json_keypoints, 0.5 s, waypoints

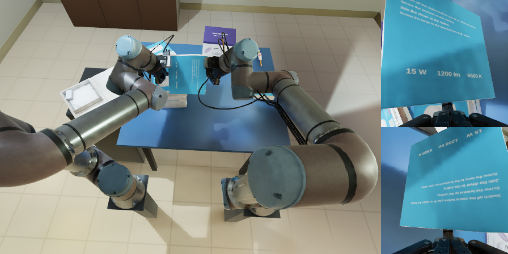R 496 -42 279, 43 32 -84, 88 5 47, 0. L 489 160 278, 45 -29 -84, -88 0 -47, 0. Camera -189 28 986, 49 1 -87, 5 -100 2
{"right": {"points": [444.4, -80.8, 380.6, 487.3, -42.9, 274.7, 505.0, -41.8, 284.1]}, "left": {"points": [434.9, 194.9, 379.1, 480.0, 160.3, 272.9, 498.1, 160.4, 282.5]}}

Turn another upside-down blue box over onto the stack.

{"right": {"points": [440.2, -60.0, 356.6, 511.3, -20.6, 267.8, 525.5, -18.6, 282.3]}, "left": {"points": [428.9, 212.6, 356.2, 503.5, 180.0, 267.5, 517.5, 179.5, 281.8]}}
